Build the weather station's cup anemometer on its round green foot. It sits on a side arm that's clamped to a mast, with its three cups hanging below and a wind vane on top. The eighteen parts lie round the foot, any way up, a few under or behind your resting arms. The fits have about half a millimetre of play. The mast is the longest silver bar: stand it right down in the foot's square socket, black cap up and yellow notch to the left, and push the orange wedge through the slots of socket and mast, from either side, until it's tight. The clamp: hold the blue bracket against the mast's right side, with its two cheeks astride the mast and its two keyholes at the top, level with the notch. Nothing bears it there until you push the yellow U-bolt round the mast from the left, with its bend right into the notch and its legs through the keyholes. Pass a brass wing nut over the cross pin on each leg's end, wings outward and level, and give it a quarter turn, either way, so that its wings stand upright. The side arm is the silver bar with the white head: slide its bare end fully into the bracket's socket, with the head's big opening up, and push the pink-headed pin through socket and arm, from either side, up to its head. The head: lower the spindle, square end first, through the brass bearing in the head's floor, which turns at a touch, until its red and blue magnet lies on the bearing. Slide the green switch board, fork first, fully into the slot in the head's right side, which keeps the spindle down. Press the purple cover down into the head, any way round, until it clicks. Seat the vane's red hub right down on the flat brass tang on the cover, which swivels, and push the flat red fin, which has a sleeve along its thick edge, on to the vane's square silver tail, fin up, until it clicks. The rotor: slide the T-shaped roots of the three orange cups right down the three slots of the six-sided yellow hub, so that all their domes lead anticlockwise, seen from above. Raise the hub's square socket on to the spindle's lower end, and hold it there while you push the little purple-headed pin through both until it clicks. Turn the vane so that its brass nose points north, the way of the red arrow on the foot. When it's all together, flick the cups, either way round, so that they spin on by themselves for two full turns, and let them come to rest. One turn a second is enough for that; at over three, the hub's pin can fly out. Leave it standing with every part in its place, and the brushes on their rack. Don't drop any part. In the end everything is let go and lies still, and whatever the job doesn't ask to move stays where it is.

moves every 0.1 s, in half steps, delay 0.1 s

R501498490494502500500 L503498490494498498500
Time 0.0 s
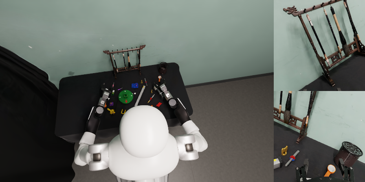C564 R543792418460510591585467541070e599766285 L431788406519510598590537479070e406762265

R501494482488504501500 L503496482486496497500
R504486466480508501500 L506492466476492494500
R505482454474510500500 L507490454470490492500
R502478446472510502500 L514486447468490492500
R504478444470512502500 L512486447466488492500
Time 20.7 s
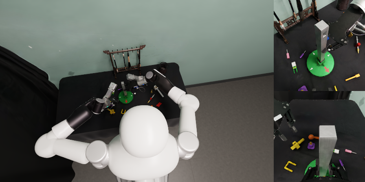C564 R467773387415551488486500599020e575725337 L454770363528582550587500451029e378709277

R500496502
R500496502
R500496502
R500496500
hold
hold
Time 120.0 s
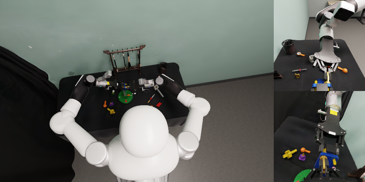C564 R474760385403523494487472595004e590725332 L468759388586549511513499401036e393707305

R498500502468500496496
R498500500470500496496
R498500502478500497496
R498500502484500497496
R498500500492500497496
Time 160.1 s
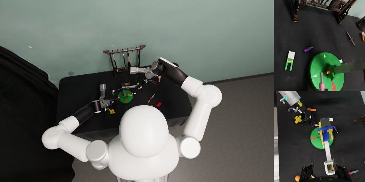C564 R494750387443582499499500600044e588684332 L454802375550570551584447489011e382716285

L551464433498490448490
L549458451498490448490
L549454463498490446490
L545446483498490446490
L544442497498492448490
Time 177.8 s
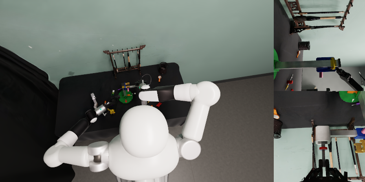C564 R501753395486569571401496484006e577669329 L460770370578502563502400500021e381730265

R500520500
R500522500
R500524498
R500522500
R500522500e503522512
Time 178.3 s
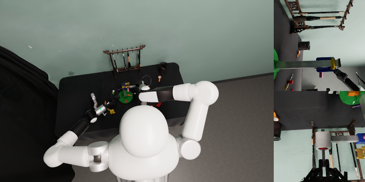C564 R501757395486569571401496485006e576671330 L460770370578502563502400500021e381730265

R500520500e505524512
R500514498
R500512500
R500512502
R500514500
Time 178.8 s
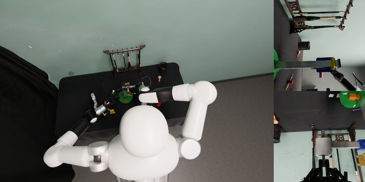C564 R500761395486569571401496484006e576675332 L460770370578502563502400500021e381730265

R500512500
R500512500
R500508500
Re504510504
Re504508502
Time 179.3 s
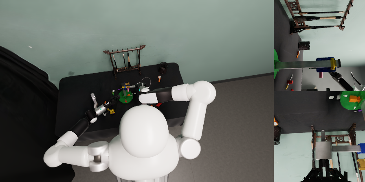C564 R500763395486569571401496484006e576676333 L460770370578502563502400500021e381730265

hold
hold
hold
R500500500498500500514 L494508506499504512506
R500500500498500500505 L489518513498508524506
R503490490 L476524528499510540500
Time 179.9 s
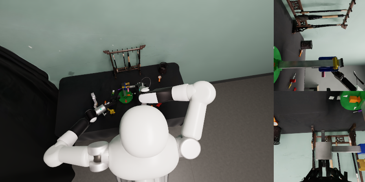C564 R500763395486570570401496484011e577677333 L460772370579507561508400501024e381730265

R507482482 L469530538498512552500
R506470470 L465526544498512554500
R504460464 L469524544498512554500
R507448452502500500500 L471526542498514554500
R508438444 L473526542498516554500
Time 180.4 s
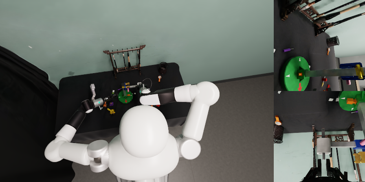C564 R502758389487570570401496485011e579673330 L452782378573546551553415502026e382728273

R505446452 L473526542498514554500
R502456464 L477526543500514554500
R501476480 L477528543498516554500
R498490494 L477528543496516554500
L477528543498514554500
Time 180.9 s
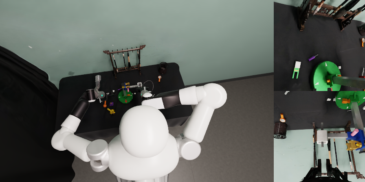C564 R503748380487569571401496485011e583668326 L444792387546579540588452494026e387728288

Re495486492 L477530541498514554500
Re495484492 L479528537497514550500
L482526535497514546500e542478565
L488518525498510532500e529472548
L491506519501506520500
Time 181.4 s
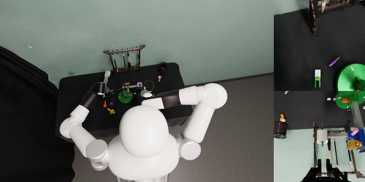C564 R503748380487569571401496485011e583666325 L438801395511594533599494484026e397727303

L493500512501502510500
hold
hold
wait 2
L502516506
L503534512
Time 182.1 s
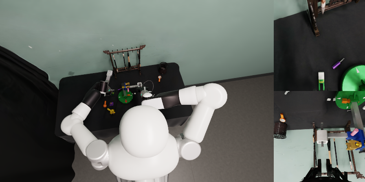C564 R503748380487569571401496485011e583666325 L436802397505594534598501482026e399725307

L505546514
L505546512e519498517
L503538510e517494517
L499520510
L501516510
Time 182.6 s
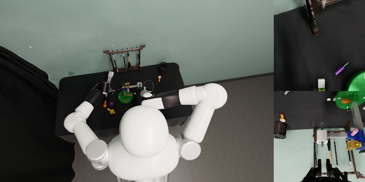C564 R503748380487569571401496485011e583666325 L437811400505594533598501482026e403726310

L503518508
L502518504
L502514502
L502512504e505490508
L502514504e507490509
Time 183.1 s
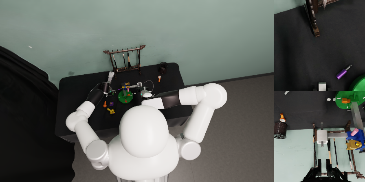C564 R503748380487569571401496485011e583666325 L437815402505594533598501482026e406727312

L497510508
L502510506
L502506504500500498473
L502504500500500498473
L498502500500500500483
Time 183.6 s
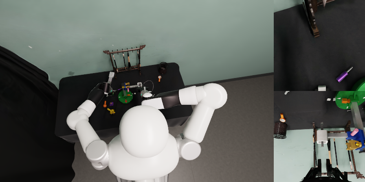C564 R503748380487569571401496485011e583666325 L438817403506594533598500482017e407726313

L498502500500500500483
L500502498500500500483
hold
hold
hold
hold
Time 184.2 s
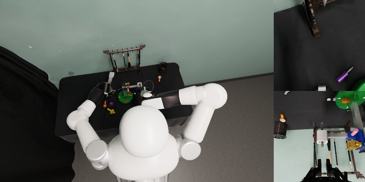C564 R503748380487569571401496485011e585667324 L438817403506594534598500482017e407726313

R511512491495494510506
R521524483489490519506
R546544473480488531500
R554554466475484538500
R565562462473484542500
R563560464473484542500e636620411
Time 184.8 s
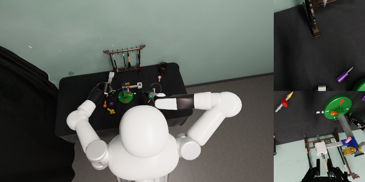C564 R510757373460572557409470473016e606677316 L438817403506594534598500482017e407726313

R565564462471484542500e613624401
R565564464469486544500
R562560470471490538500
R558554476476490532500
R543538485484494523500e516542465
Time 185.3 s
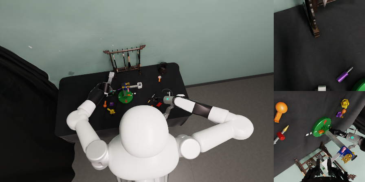C564 R522770363426560530432433470016e628700297 L438817403506594534598500482017e407726313

R532530494489498513500e509534479
R514514497494500506500
R510510501
R504502502
hold
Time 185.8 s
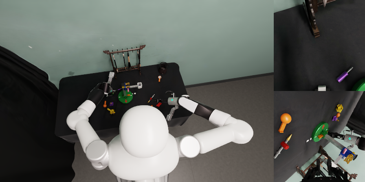C564 R527775361421556525439426473016e630705292 L438817403506594534598500482017e407726313

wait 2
L498476498
L498452494
L511428483506504496490
L526420468513510493490
L550440445517520487490
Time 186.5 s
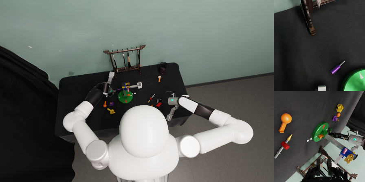C564 R527775361421556525439426473016e630705292 L440809398509594533598498479017e401724309

L568456437519526483490e444480444
L581470429519530481490e454484447
L581470435521532481490
L584468438523532480490
L588470438521532479490
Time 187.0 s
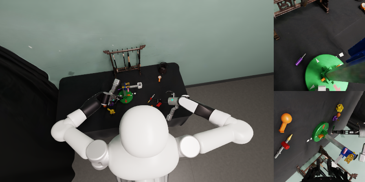C564 R527775361421556525439426473016e630705292 L460800381533584543588489454017e389721297

L592470442522534477490
L594468448524536478490
L595468454526536478490
L601466459526538476490
L604466467519530481490
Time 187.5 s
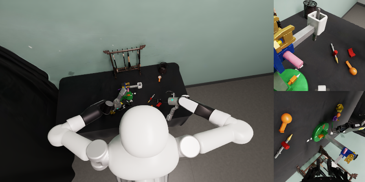C564 R527775361421556525439426473016e630705292 L485793366563565543566485426017e387722292

L608466473513522487490
L613460484509512493490
L611462492504504496490
L594464500
L571470511
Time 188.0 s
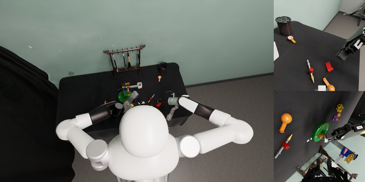C564 R527775361421556525439426473016e630705292 L511787360573557538555485418017e394727300

L535480516
L513484513
L501490510
L501490510
L502494506
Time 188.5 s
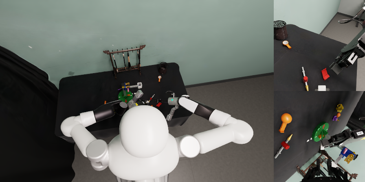C564 R527775361421556525439426473016e630705292 L518784361574556538554486417017e398729304

L500496504
hold
hold
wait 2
R484512505
R469522508
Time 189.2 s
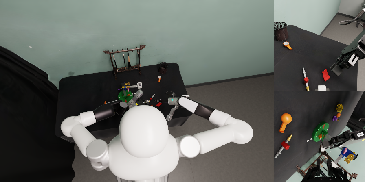C564 R527775362421556525439426473016e630705293 L517784362573556539554486417017e399729304

R470524502
R476522500
R478518502
R480516503
R484512501e493512514
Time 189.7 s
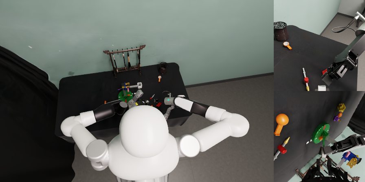C564 R521780363421556525439426473016e626704301 L517783362573556539554486417018e399729304

R486510501e495512510
R486510499
R486510501
R486508503
R488506501
